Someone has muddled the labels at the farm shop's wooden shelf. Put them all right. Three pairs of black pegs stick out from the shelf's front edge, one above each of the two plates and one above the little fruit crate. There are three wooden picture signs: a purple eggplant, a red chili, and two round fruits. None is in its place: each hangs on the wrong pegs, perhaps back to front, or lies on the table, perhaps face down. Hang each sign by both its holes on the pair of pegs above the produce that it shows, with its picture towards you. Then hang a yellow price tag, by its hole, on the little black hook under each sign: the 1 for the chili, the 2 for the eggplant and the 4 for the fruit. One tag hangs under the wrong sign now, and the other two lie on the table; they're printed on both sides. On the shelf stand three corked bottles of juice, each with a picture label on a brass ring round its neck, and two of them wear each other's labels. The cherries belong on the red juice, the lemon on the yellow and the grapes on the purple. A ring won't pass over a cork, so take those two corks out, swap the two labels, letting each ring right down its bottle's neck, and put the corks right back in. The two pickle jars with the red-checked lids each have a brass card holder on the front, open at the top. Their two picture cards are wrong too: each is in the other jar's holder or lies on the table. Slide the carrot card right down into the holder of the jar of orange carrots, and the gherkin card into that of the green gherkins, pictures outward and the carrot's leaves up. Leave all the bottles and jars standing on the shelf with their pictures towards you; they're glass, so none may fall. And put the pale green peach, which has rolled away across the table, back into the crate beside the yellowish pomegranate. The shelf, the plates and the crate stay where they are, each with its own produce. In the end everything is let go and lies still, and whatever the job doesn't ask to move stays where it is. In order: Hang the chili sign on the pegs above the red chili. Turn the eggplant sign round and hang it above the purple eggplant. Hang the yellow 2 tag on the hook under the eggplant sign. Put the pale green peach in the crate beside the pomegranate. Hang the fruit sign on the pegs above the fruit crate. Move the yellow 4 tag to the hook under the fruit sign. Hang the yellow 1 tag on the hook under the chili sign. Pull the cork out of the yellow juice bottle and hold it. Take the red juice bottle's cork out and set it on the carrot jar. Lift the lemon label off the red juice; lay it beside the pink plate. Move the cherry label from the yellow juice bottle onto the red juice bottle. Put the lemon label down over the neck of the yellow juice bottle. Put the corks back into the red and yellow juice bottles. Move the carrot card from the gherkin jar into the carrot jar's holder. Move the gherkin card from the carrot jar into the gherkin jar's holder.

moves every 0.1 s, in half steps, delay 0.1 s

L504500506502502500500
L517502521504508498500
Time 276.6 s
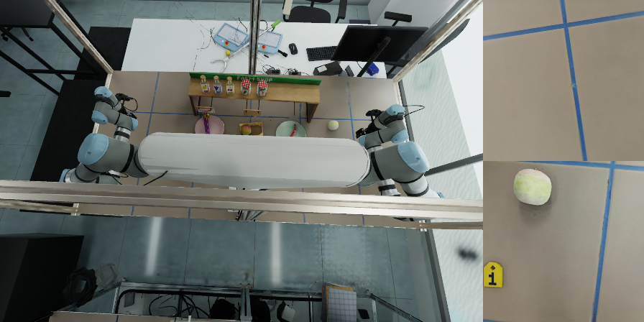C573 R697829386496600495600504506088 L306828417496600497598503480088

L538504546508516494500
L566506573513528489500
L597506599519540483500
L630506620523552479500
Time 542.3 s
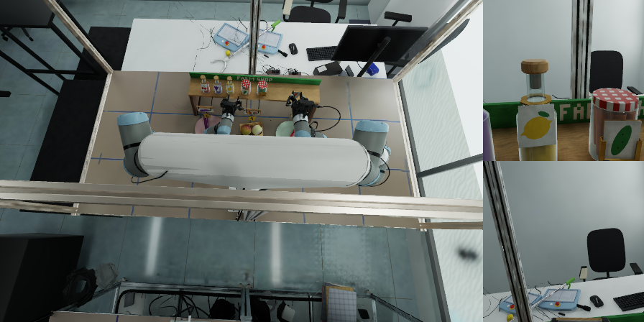C573 R576765429502520598599514495043 L490813455519522596598500480062

L579498486
L544498492
L522500495
L510500498
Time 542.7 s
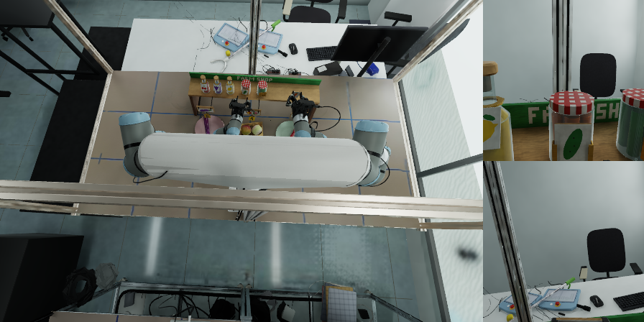C573 R576765429502520598599514495043 L499812454520521596598500480062

L506500498
hold
hold
hold
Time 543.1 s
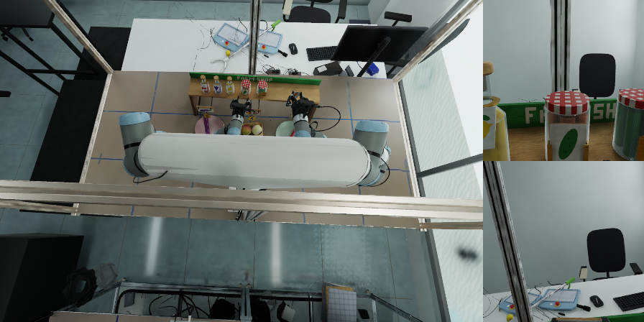C573 R576765429502520598599514495043 L500812454520521596598500479062

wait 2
L500498510
L501494520
L503492528
L504488536
L506488538
L506488540498500502500
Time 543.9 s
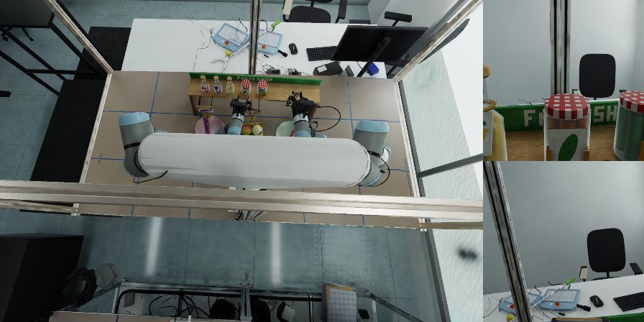C573 R576764429502520598599514495043 L501812457520521596598499479062

L506486542
L506486542
L504490534
L503494528
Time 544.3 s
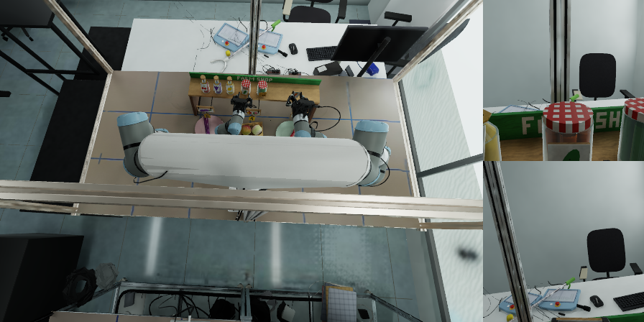C573 R576765429502520598599514495043 L502810461520522595598500479062

L501496520
L501498516
L501498514
L501498514
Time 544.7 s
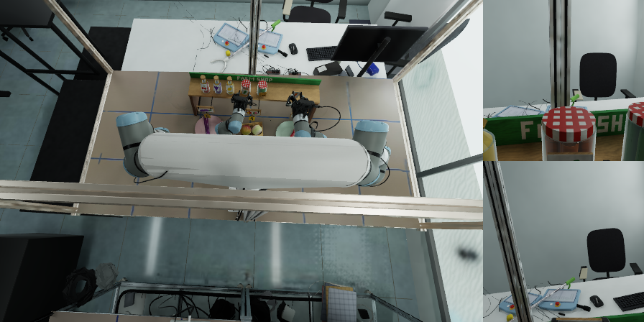C573 R576765429502520598599514495043 L502810463520522595598500479062

L501498514
L501498512
L500498510
L500498508
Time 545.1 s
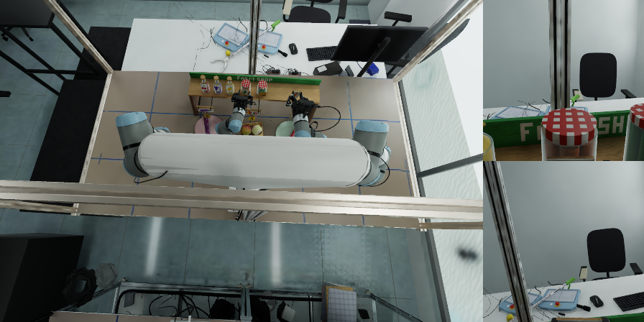C573 R576764429502520598599514495043 L502810465520522595598500479062

L500498506500498500468
L500498504500498500468
L500500502500498500468
hold
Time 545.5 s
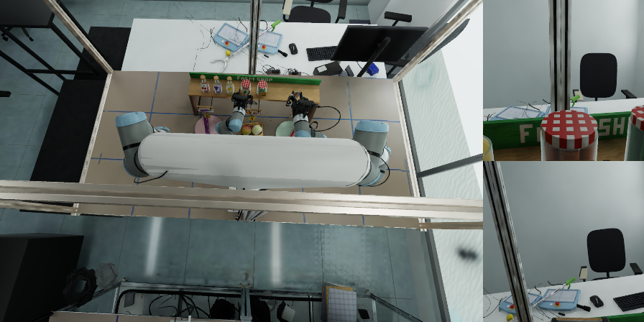C573 R577764429502520598599514495043 L502810465520522595598500480051

L498500500500500500479
L498500498500500500487
L498500498500500500487
L498500498500500500487
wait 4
L502498500
L502496500
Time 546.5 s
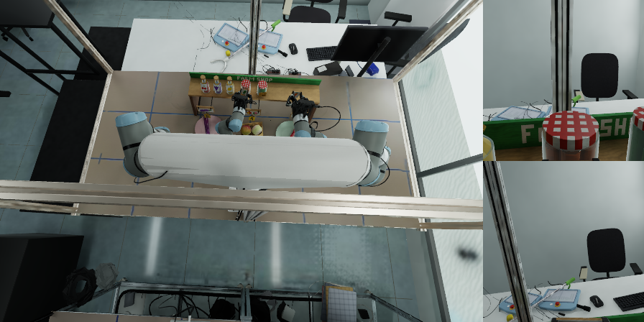C573 R577764429502520598599514495043 L502809465519522596598500480043

L502492500
L502490500
L502484500
L502480500
L500476502
L500474502
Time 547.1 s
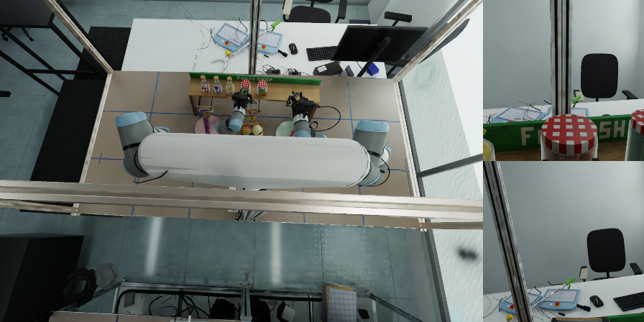C573 R577764429502520598599514495043 L502807465519522596598500480043

L500474502
L500474502
L500474502
L500472502
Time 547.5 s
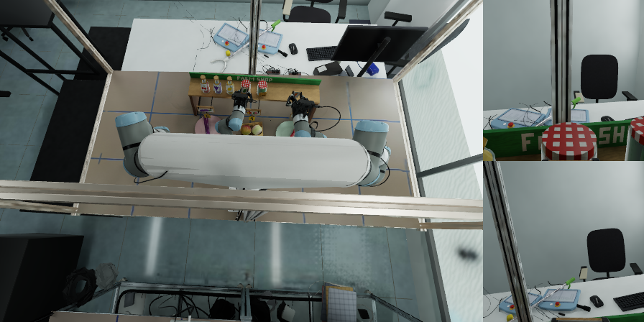C573 R577764429502520598599514495043 L502804465519522596598500480043

L500472502
L500472502
L500472502
L500472502
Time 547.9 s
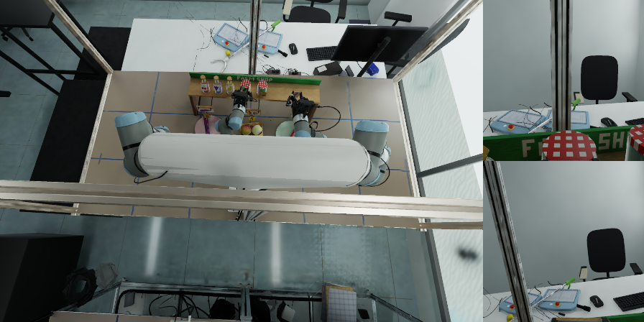C573 R577764429502520598599514495043 L502801465519522596598500480043

L500472496
L501470488
L501470482
L499470478
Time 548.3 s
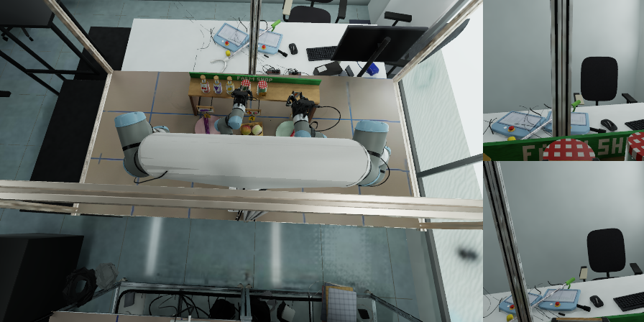C573 R577764429502520598599514495043 L502798464519522596598500480043

L501470474
L501472472
L501478478
L501486484
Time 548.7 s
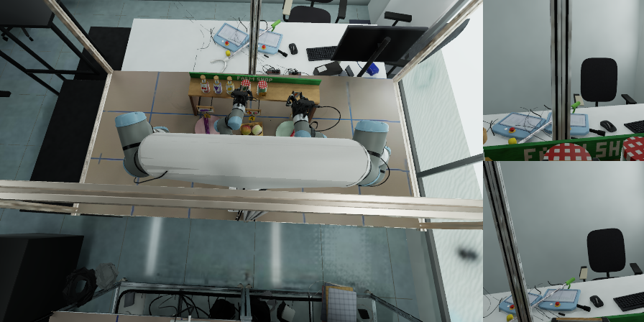C573 R577764429502520598599514495043 L502794461519522596598500480043

L502492490
L502496494
hold
hold
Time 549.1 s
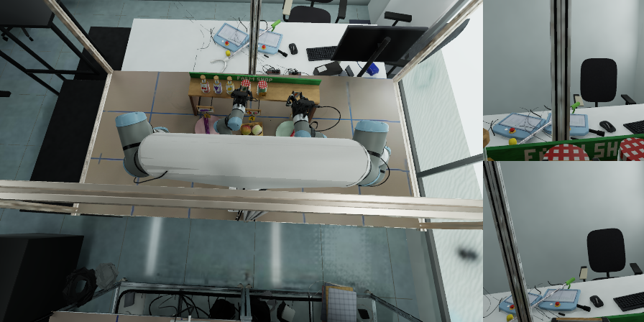C573 R577764429502520598599514495043 L502793460519522596598500480043

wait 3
L506504502500498498490
L522512503498492492490
L546524504495484484490
L576532500495474476490
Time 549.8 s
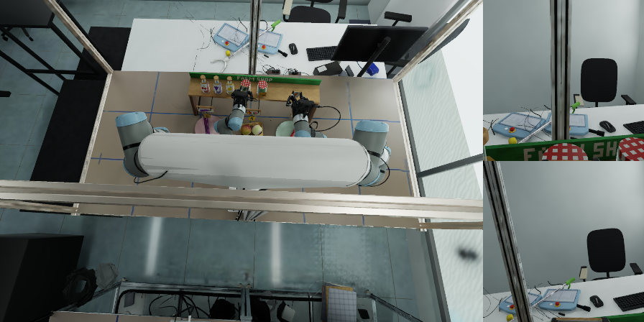C573 R577764429502520598599514495043 L503794460518522596598498482043

L602534495495466470490
L620532488496460464490
L631522479500460462490
L629512474504462464490
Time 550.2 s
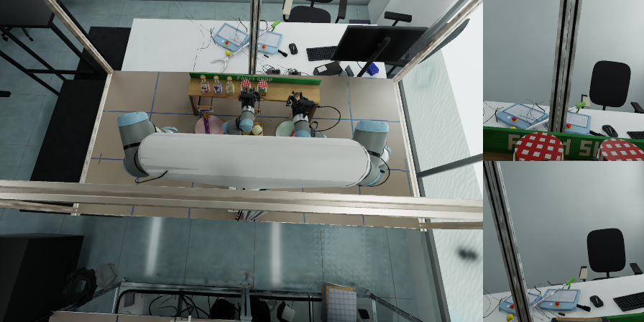C573 R577764429502520598599514495043 L515798459507523597599485496043

L617502472506468468490
L593496475507476476490
L563494483505486484490
L538496490503492490490
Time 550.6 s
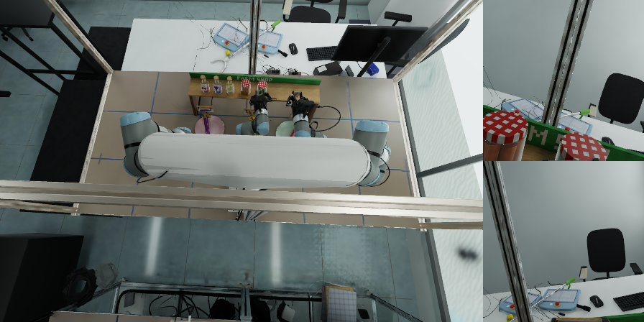C573 R577764429502520598599514495043 L528799456497521598596473508043

L520496495502496496490
L510498498
L506498500
hold
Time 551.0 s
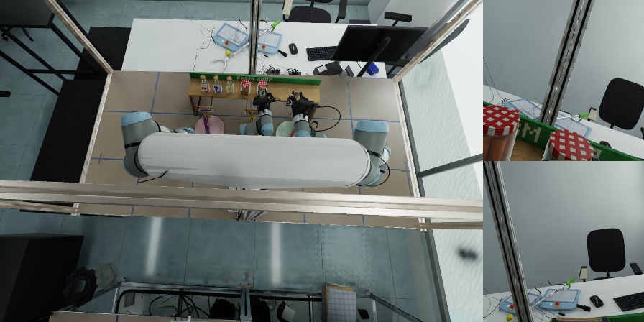C573 R577764429502520598599514495043 L530799456496520598595471510043

hold
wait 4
L498504506
L499508512
L499512518
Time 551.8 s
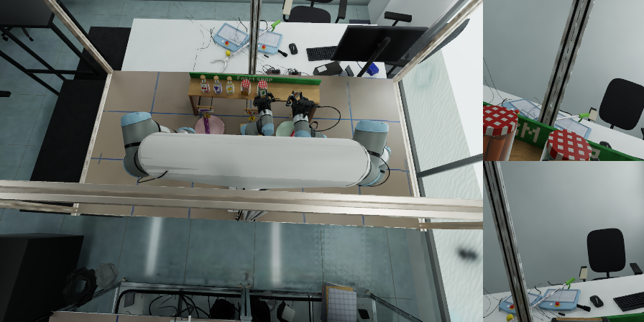C573 R577764429502520598599514495043 L531799456496520598595471510043

L499512524498500498490
L499508520
L499508520
L499508518
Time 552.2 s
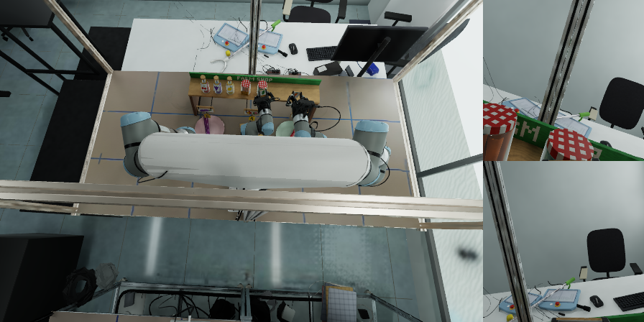C573 R577764429502520598599514495043 L531800458496521598595471510043

L499508518
L499508518
L499506516
L497504514
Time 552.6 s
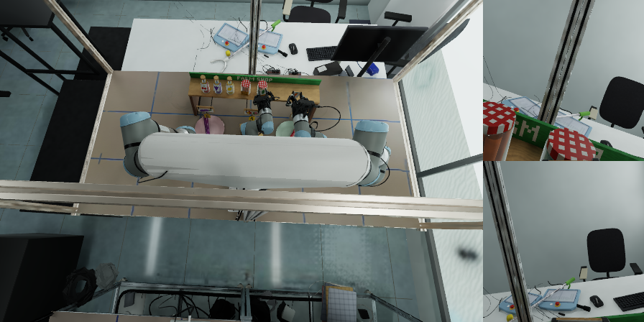C573 R577764429502520598599514495043 L531801460496521598595471510043

L497502512
L497502512
L497502512
L497500512
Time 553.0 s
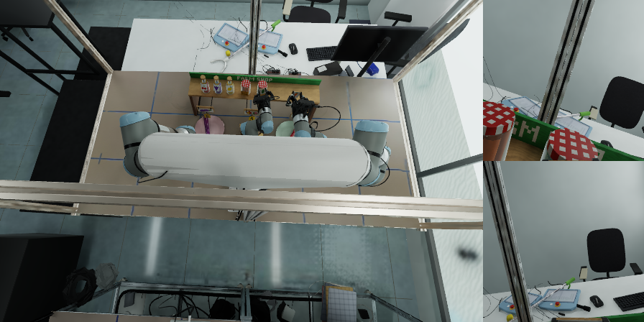C573 R577764429502520598599514495043 L531802461496521598595471510043

L498500510
L498500508
L498500508
L496502506
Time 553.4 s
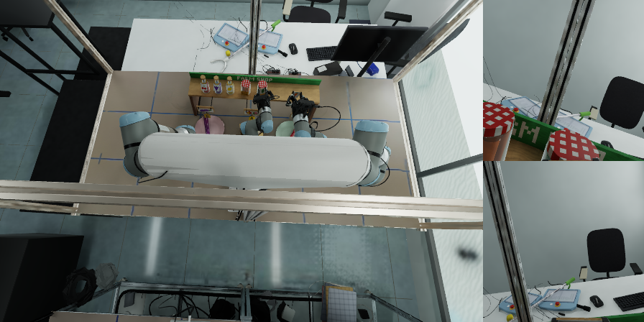C573 R577764429502520598599514495043 L531802462496521598595471510043

L496502506
L496502506
L496502504
L496502504
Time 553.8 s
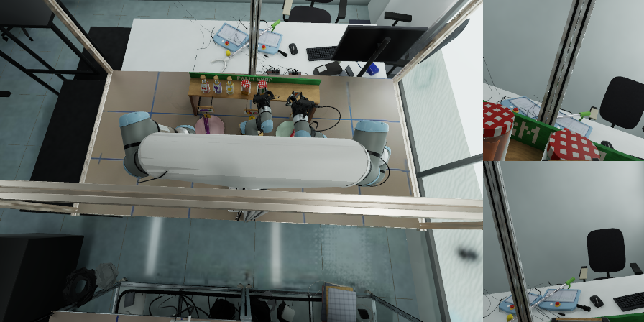C573 R577764429502520598599514495043 L530802462496521598595470510043

L496502504
L494504504
L494504504
L494504502
L494506502
L496506502
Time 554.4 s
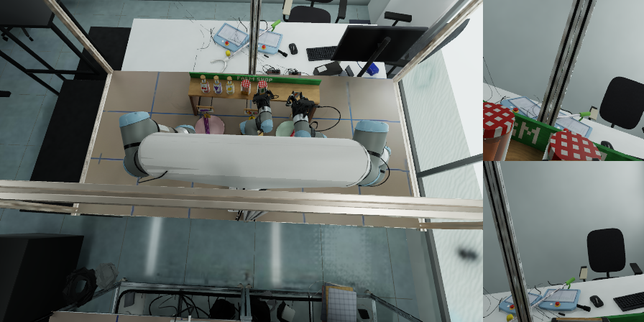C573 R577764429502520598599514495043 L530803463496521598595470510043

L496506502
L496506502
L496504502498498506490
L498504502498498510490
L500504502499498514490
L502502500499500514490
L506500500499500516490
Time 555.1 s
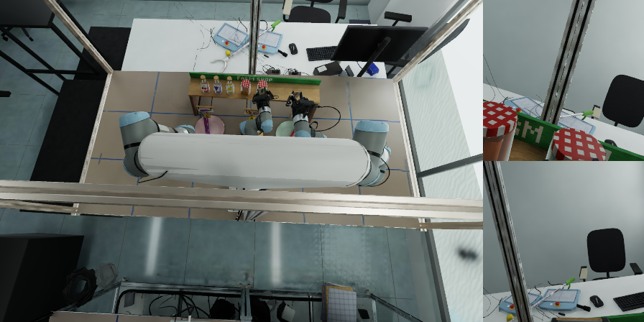C573 R577764429502520598599514495043 L530804463495521598596474511043

L506498500499500516490
L506500500499500516490
L506500498499500514490
L506502498499500514490
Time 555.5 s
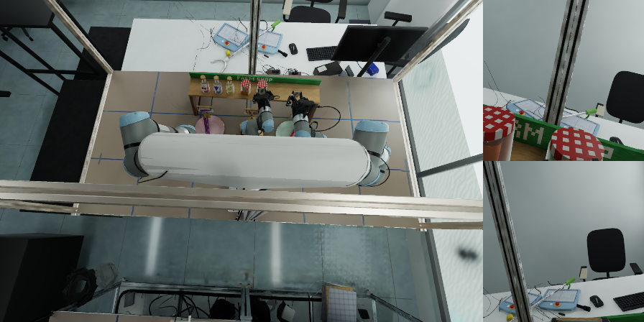C573 R577764429502520598599514495043 L530804463493521597597481511043

L508502498499500514490
L508504498499500514490
L508504496499500514490
L506502496498500510490
